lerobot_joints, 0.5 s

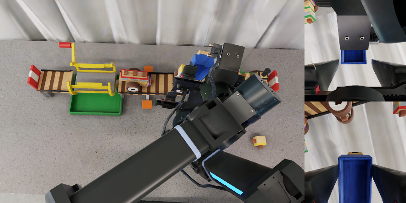R joints 34 106 37 50 35 26, 415 -91 226, 96 -5 -28, 11 97 23, 52. L joints -57 122 114 -41 -49 -24, 403 -120 361, 86 5 -51, 9 97 25, 67. Camera 150 3 845, 33 1 -94, -1 -100 -1
{"right_j1.pos": 33.7, "right_j2.pos": 105.7, "right_j3.pos": 36.6, "right_j4.pos": 49.9, "right_j5.pos": 34.9, "right_j6.pos": 25.9, "right_grip.pos": 62, "left_j1.pos": -56.8, "left_j2.pos": 122.4, "left_j3.pos": 114.2, "left_j4.pos": -41.1, "left_j5.pos": -49.1, "left_j6.pos": -24.2, "left_grip.pos": 79}

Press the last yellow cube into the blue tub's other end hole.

{"right_j1.pos": 33.7, "right_j2.pos": 105.7, "right_j3.pos": 36.6, "right_j4.pos": 49.9, "right_j5.pos": 34.9, "right_j6.pos": 25.9, "right_grip.pos": 13, "left_j1.pos": -55.5, "left_j2.pos": 123.7, "left_j3.pos": 113.9, "left_j4.pos": -38.2, "left_j5.pos": -47.1, "left_j6.pos": -22.0, "left_grip.pos": 81}
